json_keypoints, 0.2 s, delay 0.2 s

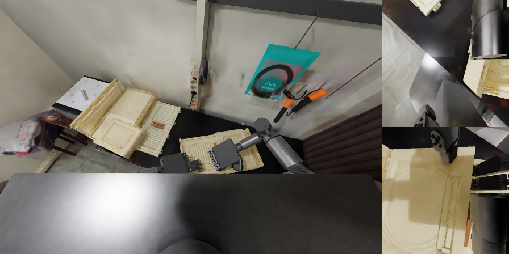R 205 -231 106, 3 -50 -87, -45 -78 44, 22, tips -108 -53 141, -117 -85 141, -89 -98 139, -52 -80 42, -35 -102 41. L 127 79 97, -25 28 -92, 85 -38 -35, 168, tips -105 4 160, -202 183 100, -179 205 95, -47 84 40, -28 104 41. Base. Camera 38 -2 906, 48 1 -88, 0 -100 -1
{"right": {"points": [202.0, -171.6, 210.2, 214.9, -214.8, 97.0, 196.0, -248.0, 115.4], "thumb": [-107.7, -53.1, 140.7], "index": [-116.7, -85.4, 140.9], "middle": [-89.5, -98.3, 138.6], "ring": [-51.5, -80.2, 42.0], "little": [-35.0, -101.5, 40.8]}, "left": {"points": [157.9, 44.7, 207.7, 207.6, 42.7, 63.6, 47.2, 114.8, 129.9], "thumb": [-105.2, 4.2, 160.2], "index": [-202.4, 182.7, 99.6], "middle": [-179.0, 205.0, 94.8], "ring": [-46.8, 83.7, 40.1], "little": [-28.4, 103.6, 41.1]}, "base": [0.0, 0.0, 0.000]}

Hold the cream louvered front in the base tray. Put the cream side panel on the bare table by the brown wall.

{"right": {"points": [201.5, -166.6, 216.0, 209.5, -217.7, 107.0, 198.8, -236.6, 117.8], "thumb": [-109.6, -54.8, 139.2], "index": [-114.6, -82.8, 137.3], "middle": [-84.0, -91.0, 128.8], "ring": [-51.5, -80.1, 41.9], "little": [-35.3, -101.6, 40.1]}, "left": {"points": [158.2, 44.8, 208.2, 207.5, 42.9, 64.0, 47.3, 115.1, 130.8], "thumb": [-104.9, 4.2, 160.2], "index": [-202.5, 182.8, 99.7], "middle": [-179.1, 205.1, 94.9], "ring": [-47.1, 83.9, 39.3], "little": [-28.5, 103.6, 40.8]}}
